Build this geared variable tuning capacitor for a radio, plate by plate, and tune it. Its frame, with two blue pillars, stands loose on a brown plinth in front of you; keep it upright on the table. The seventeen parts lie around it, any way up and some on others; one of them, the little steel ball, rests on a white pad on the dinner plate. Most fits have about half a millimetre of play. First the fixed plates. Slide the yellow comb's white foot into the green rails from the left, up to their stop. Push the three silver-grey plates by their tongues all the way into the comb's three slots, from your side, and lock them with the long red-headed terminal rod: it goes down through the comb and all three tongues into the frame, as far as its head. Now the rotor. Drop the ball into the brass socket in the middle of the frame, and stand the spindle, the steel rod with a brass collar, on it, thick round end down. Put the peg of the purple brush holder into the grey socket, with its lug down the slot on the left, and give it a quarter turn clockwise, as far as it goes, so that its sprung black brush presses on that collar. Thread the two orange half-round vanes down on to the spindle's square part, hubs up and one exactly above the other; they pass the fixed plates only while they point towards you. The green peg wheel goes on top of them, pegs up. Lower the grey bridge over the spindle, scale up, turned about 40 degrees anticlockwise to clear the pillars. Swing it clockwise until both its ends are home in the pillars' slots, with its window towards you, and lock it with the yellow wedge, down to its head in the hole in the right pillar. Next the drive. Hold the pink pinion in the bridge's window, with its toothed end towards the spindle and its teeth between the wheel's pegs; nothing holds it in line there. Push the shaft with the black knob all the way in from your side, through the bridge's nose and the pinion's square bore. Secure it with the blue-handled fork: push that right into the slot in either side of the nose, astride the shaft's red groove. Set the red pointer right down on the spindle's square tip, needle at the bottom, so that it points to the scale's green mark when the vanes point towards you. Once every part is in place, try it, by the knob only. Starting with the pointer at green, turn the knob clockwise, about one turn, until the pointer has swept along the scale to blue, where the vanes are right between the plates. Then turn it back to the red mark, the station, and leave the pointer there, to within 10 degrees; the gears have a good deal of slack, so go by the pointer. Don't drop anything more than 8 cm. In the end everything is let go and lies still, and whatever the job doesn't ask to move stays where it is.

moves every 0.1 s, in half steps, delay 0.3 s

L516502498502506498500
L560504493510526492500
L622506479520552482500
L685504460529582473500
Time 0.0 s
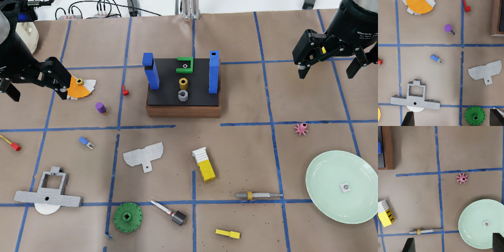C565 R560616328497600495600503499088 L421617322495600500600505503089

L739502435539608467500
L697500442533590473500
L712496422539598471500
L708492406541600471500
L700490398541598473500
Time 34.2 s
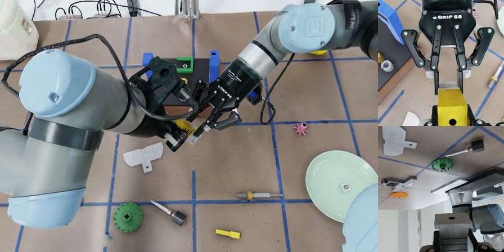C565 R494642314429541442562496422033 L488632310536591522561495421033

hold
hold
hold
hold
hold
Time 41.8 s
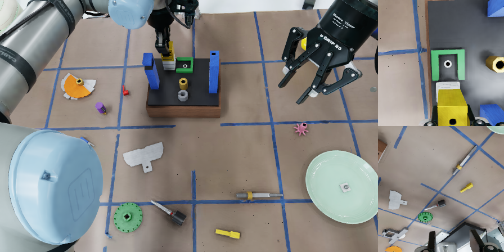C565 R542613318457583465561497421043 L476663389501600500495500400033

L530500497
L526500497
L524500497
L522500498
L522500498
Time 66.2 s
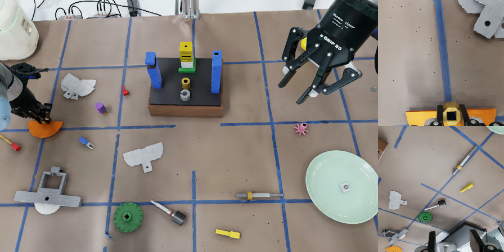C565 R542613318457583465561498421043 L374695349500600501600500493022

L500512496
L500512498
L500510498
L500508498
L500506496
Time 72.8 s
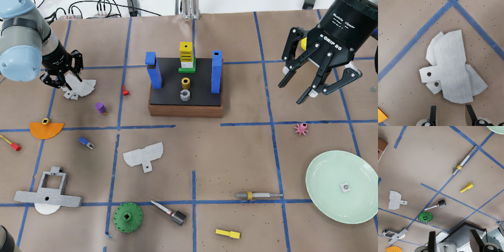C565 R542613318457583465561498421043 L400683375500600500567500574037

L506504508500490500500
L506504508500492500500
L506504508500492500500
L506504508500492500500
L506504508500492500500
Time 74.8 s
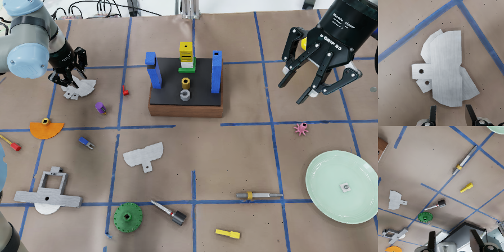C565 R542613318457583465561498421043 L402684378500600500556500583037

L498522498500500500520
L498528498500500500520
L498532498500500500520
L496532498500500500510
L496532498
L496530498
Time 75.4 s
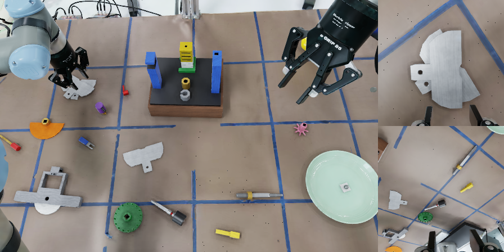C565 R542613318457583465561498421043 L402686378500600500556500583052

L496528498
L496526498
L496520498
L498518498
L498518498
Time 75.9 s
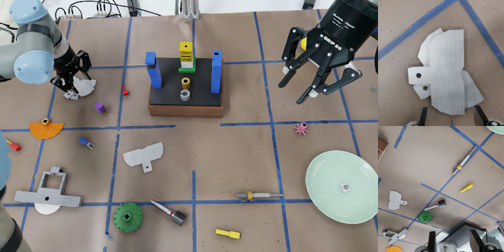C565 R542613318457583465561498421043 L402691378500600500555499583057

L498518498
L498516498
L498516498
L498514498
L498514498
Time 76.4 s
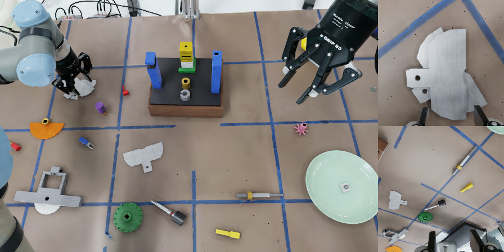C565 R542613318457583465561498421043 L402693379500600500555499583057

L498512498
L498512496
L498510496
L498508496
L498508498
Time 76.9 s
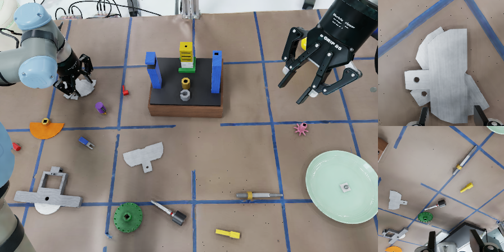C565 R542613318457583465561498421043 L402695379500600500555499583057

L498508498
L500510498
L500510498
L500510498
L500508500
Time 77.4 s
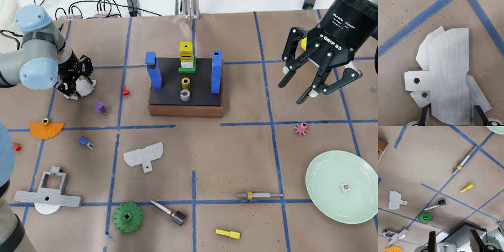C565 R542613318457583465561498421043 L402696378500600500555499583057

L500508500
L500506500
L500504500
hold
hold
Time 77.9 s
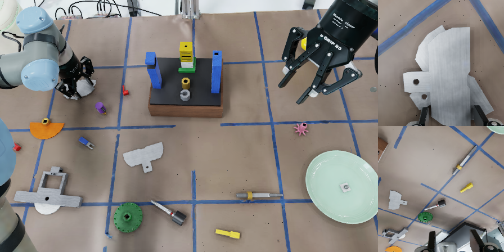C565 R542613318457583465561498421043 L402698378500600500555500583057

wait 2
L500500498500500502480
L500500498500500502480
L500500500500500500480
hold
L500500500500500500489
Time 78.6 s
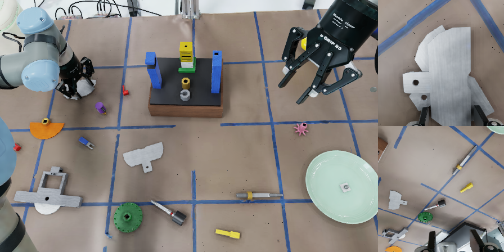C565 R542613318457583465561498421043 L402698378500600500556500583057

L500500500500500500489
L500500500500500500489
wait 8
L500490500
L500480500
L500448500
L500416500500504500490
L500376504500514500490
L500348504500522500490
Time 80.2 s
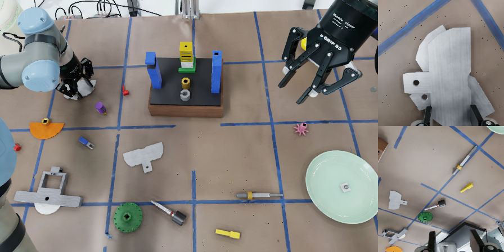C565 R542613318457583465561498421043 L402698378500600500556500583048

L500328504500532500490
L500316502502540500490
L500356502502532500490
L502354500502534500490
L502354500502536500490
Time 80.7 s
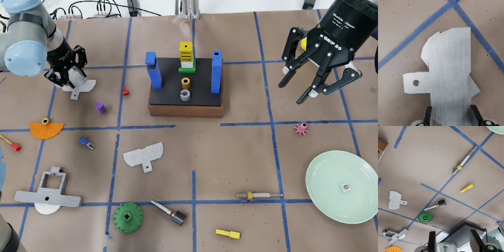C565 R542613318457583465561498421043 L402680378500600499562500578048

L502370502502532500490
L502386502502528500490
L502420502500518500490
L500448502500510500490
L500470502
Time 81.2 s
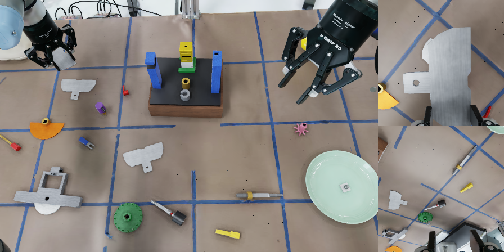C565 R542613318457583465561498421043 L402659378500600500575500566048

L500482500
L500488500
L500492502
L500492502
L500496502
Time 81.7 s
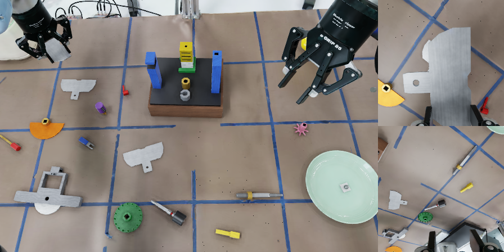C565 R542613318457583465561498421043 L402652378500600499579500561048

hold
hold
hold
hold
L502500500500502500490
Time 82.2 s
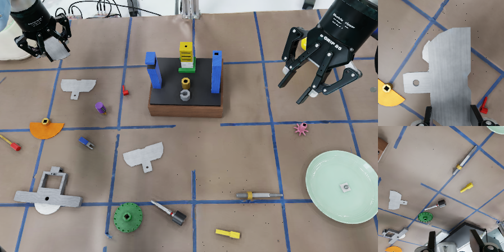C565 R542613318457583465561498421043 L402650378500600500579500561048

L510500500500508500490
L520498502500518500490
L532496503500528500490
L546494503500540500490
L560492505500552500490
L574492504500564500490
L586490504500574500490
L596490502500584500490
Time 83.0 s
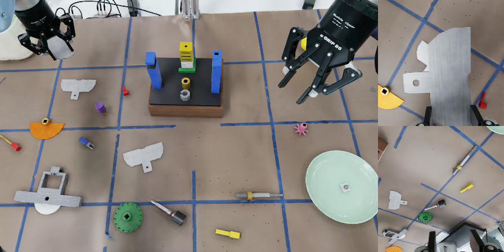C565 R542613318457583465561498421043 L405650379500600500585500552048

L606488500500592500490
L616488498500598500490
L622486495498604500490
L628486493498608500490
L632484489498612500490
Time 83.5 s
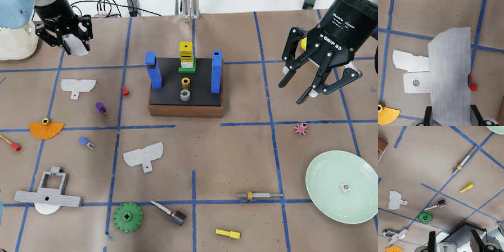C565 R542613318457583465561498421043 L418648379500600501599500515048

L636484487500614500490
L636484483500614500490
L636484479500614500490
L634484477500612500490
L631484473500610500490
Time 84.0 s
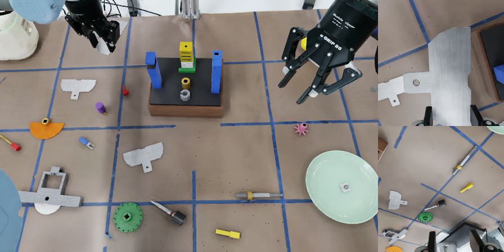C565 R542613318457583465561498421043 L438645378500600501591500459048

L627486471500606500490
L621486469500602500490
L613488470500596500490
L603488470500588500490
L593490470500580500490
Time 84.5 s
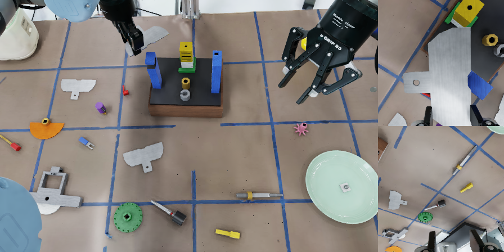C565 R542613318457583465561498421043 L458642375501600501554500416048

L581492472500570500490
L570494477500558500490
L556496481498546500490
L540498485498534500490
L524500491498522500490
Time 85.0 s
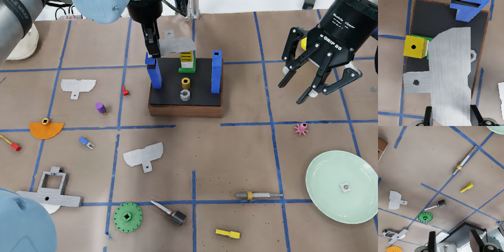C565 R542613318457583465561498421043 L473639370501600501511501401048

L514502494498512500490
L506504498500506500490
L504504498
L502504500
L500504500
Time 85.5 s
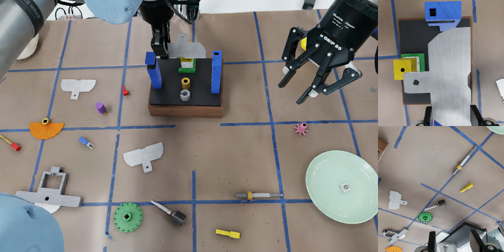C565 R542613318457583465561498421043 L479639368501600500494501400048

L500504500
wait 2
L500540504
L500622506
L500700502
L498718498
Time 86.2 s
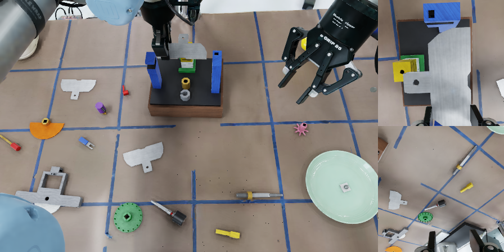C565 R542613318457583465561498421043 L479639368502600501493501400048

L498674494
L498616494
L498562496
L498530498
L498514500
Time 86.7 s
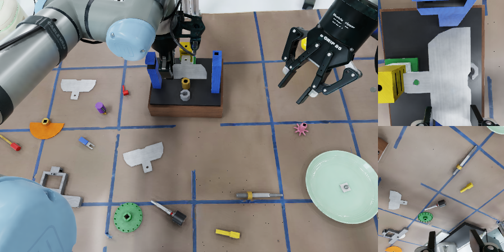C565 R542613318457583465561498421043 L479663369501600500493501400048

L498506500
hold
hold
hold
hold
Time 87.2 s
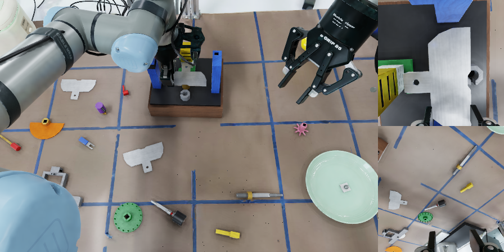C565 R542613318457583465561498421043 L479669368501600501493501400048

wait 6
L500496504
L500498506
L500498510
L500500510
L500502510
L500504508
L500504508
L500504508
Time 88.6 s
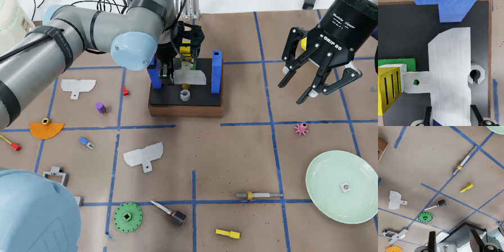C565 R542613318457583465561498421043 L479669369502600501493501400048

L500504508
L500504508
L500504508
L500504508
L500504506
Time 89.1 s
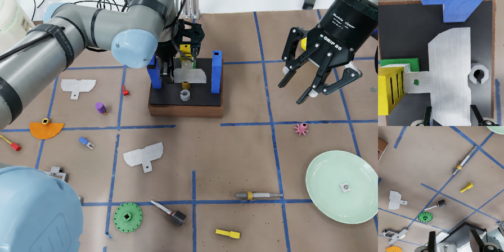C565 R542613318457583465561498421043 L479668370502600501494501400048

L500504506
L500504508
L500504508
L500502508
L500502506
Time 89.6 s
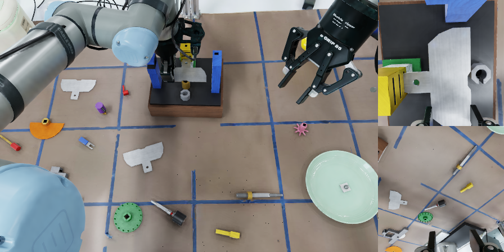C565 R542613318457583465561498421043 L479669371501600501493501400048

L500502504
L498504502
L498504502
L498504502
L498504502
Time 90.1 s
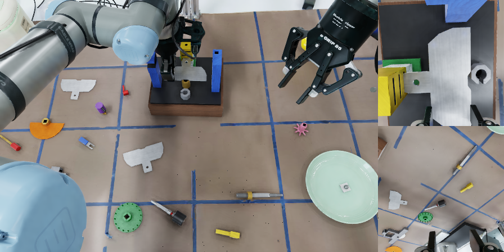C565 R542613318457583465561498421043 L479669372501600501493501400048

L498504502
L498504502
L498504498
L498504496
L498506492
L498506490
L500504490
L500502492
L500502496
L500502500
L502502504
L502502506
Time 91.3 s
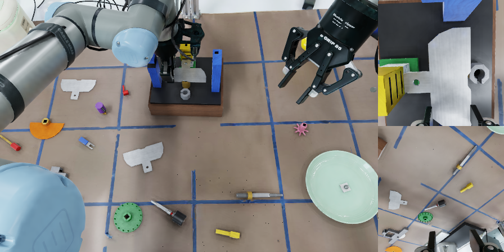C565 R542613318457583465561498421043 L479669371501600501493501400048

L502502508
L502502510
L500504508
L500502508
L500502508
L500502508
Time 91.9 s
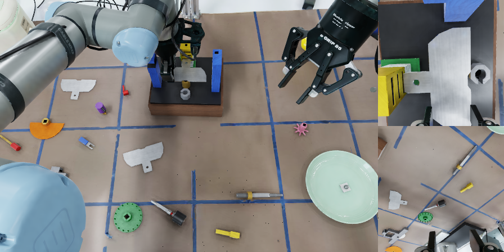C565 R542613318457583465561498421043 L479669372502600501493501400048

L500502510
L500502508
L500502508
L498502506
L498502504
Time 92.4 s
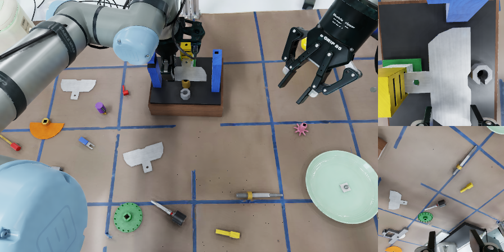C565 R542613318457583465561498421043 L479669373501600500493501400048

L498502504
hold
hold
hold
hold
hold
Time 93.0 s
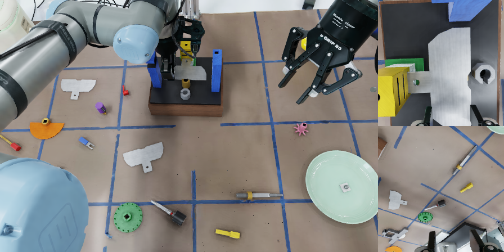C565 R542613318457583465561498421043 L479669373502600501493501400048

hold
L502500504498500500490
L502500510
L502500514
L500498514498500498490
L500498514
L500500514
L500498514
L502498514
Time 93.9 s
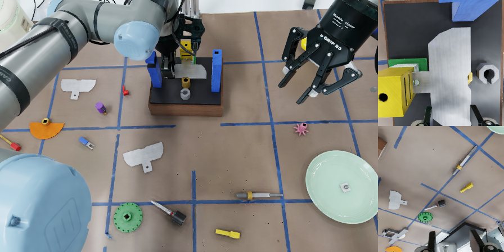C565 R542613318457583465561498421043 L479669375502600500493500400048

L502498514
L502500512
L502500512
L500500510
L500500510
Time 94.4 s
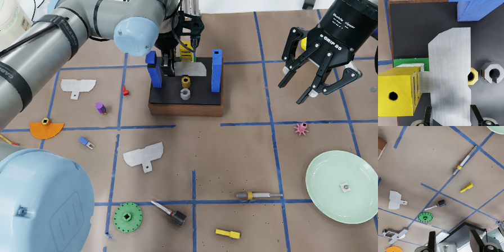C565 R542613318457583465561498421043 L480669377502600499493499400048

L500498508
L500498508
L502498508
L502500508
L502500508
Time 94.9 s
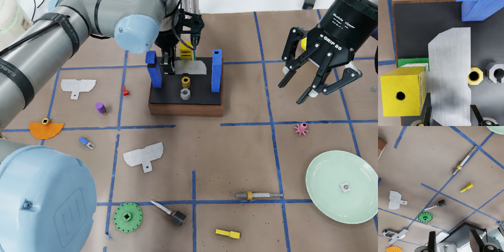C565 R542613318457583465561498421043 L480669378502600499493499400048

L500500508
L500500510
L500500508
L500498506
L500500504
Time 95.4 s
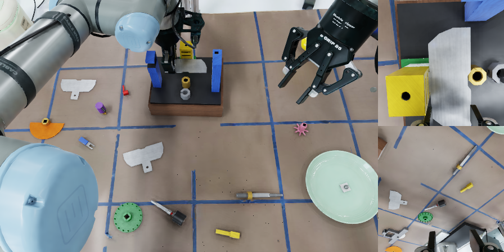C565 R542613318457583465561498421043 L480669380502600499493499400048

hold
hold
hold
L500498502500500500514
L500498502500500500509
L500498502500500500509
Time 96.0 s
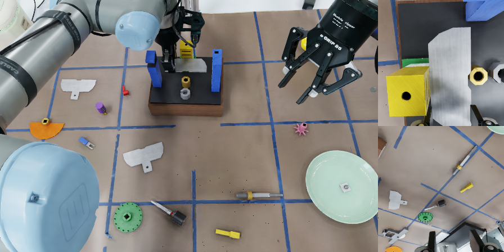C565 R542613318457583465561498421043 L480669380502600499493499400048

L500498502500500500509
L500498502500500500507
hold
hold
hold
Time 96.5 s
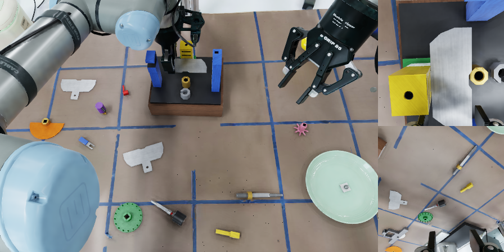C565 R542613318457583465561498421043 L480669380502600499493499400058

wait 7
L500494500
L500488500
L500466500
L500442500
L496408500
L494380500
L468368495
L444362487502500502500
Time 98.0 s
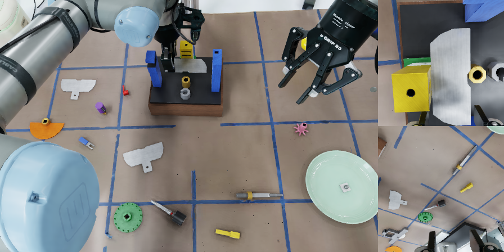C565 R542613318457583465561498421043 L480666380502600498493499400057

L412370480
L385378472
L391400474502500504500
L403424474
L434450481
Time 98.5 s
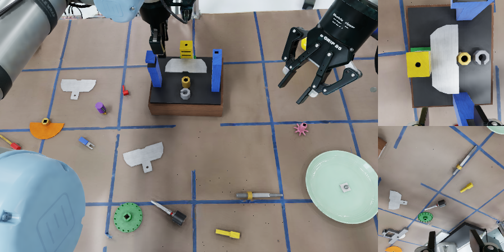C565 R542613318457583465561498421043 L474648379502600499493499400057

L458468487
L478482492
L488490496
L494494498
L496496498
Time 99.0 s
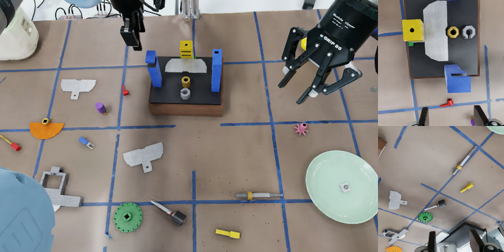C565 R542613318457583465561498421043 L461638376500600499493499400057

L498496498
hold
hold
hold
hold
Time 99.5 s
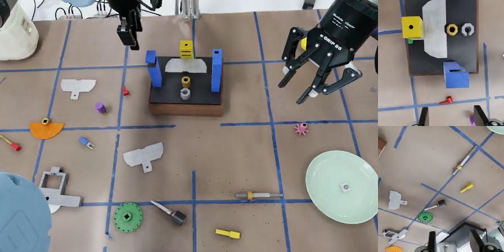C565 R542613318457583465561498421043 L460637376500600500493500400057

hold
L468524515
L385582548
L266660579
L281652573
L325622554
L261662543
L313626528
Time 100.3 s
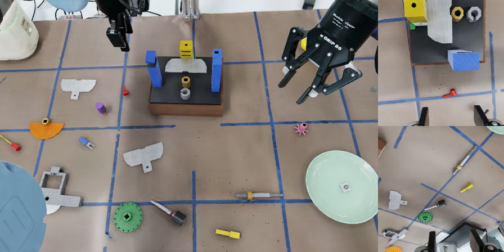C565 R542613318457583465561498421043 L448644381500600500493500400057

L228678516
L284640507
L252662489
L316620486
L336608479
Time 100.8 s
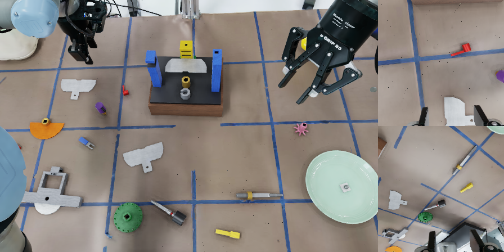C565 R542613318457583465561498421043 L415666387500600500493500400057

L390574482
L430548487
L462530493
L482516496
L492510498
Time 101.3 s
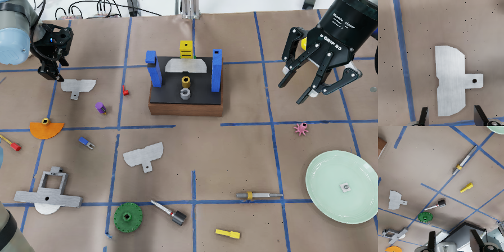C565 R542613318457583465561498421043 L387683386500600500493500400057

L496508498
L498506500
hold
hold
hold
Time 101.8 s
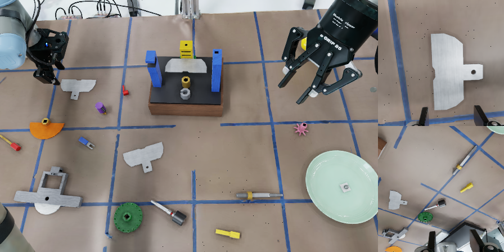C565 R542613318457583465561498421043 L384686385500600500493500400057

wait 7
L500508500
L500518500
L500526500
L500532498
L500530496
L500528498
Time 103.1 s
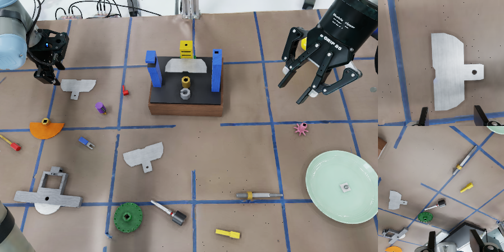C565 R542613318457583465561498421043 L384687385500600500493500400057

L500528498
L500528498
L500526498
L500526498
L500524498
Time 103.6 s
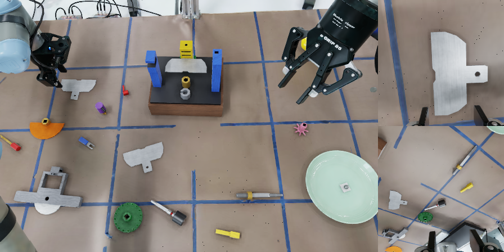C565 R542613318457583465561498421043 L384691385500600500493500400057

L500522498
L500520498
L500518496
L500516496
L500516496
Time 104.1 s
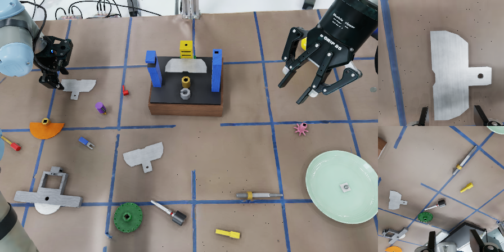C565 R542613318457583465561498421043 L384694385500600500493500400057

L500514498
L500514498
L500514498
L500514498
L500514498
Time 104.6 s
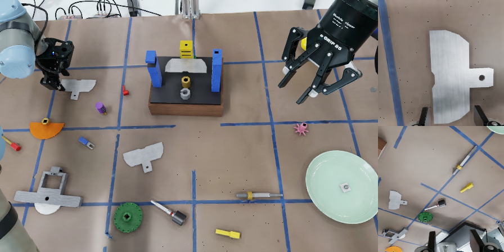C565 R542613318457583465561498421043 L384695385500600500493500400057

L500512498
L500512498
L500512498
L500514496
L500514496
